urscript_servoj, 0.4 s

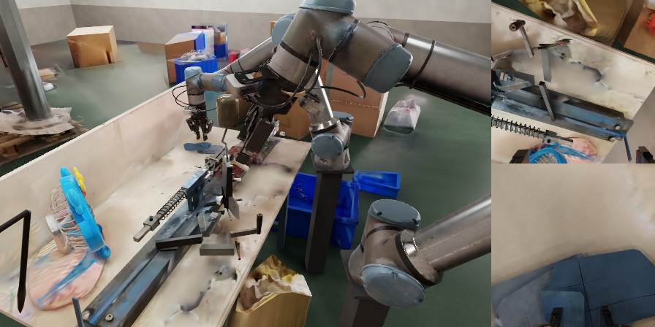R joints 66 -64 98 -120 -89 -269, 596 -419 59, -6 3 -100, 91 -41 -7, 34. L joints 71 -126 112 -103 -82 -16, 376 361 414, 47 -1 -88, 0 100 -1, 87. Camera 350 918 717, 2 -86 -51, -100 -3 1
servoj([1.1575, -1.1207, 1.7156, -2.1006, -1.5592, -4.6919]) # right
rq_move(157) # right
servoj([1.2477, -2.2011, 1.9591, -1.7929, -1.4278, -0.2839]) # left
rq_move(1) # left

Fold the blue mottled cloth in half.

servoj([1.1602, -1.0926, 1.7312, -2.1388, -1.5622, -4.6894]) # right
rq_move(176) # right
